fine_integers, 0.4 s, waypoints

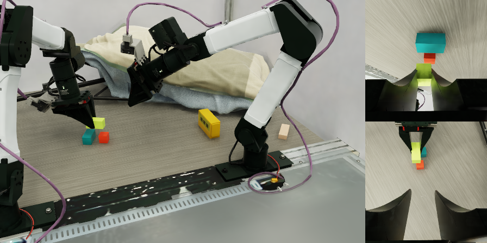R 236 -45 148, 44 72 -54, 86 -50 3, 47. L 284 77 66, -14 -13 -98, 90 -44 -7, 24. Camera -699 160 580, 83 -31 -47, -35 -94 0
23627,-4487,14754,-20846,-12193,-11628,4737,28441,7684,6625,26153,16490,-2913,2379

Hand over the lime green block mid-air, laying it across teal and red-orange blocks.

22201,-5444,12239,-21291,-12420,-10490,4788,29216,7871,6840,25953,16152,-2292,1281
